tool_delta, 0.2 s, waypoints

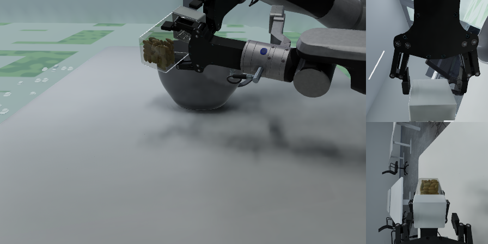R 28 108 1000, -57 37 -73, 5 91 42, 68. L -20 137 933, -92 -12 36, 5 91 42, 57. Camera 313, 0 29 96, 100 0 0

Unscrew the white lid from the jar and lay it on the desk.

R499497522501500500497 L500500500500500500459
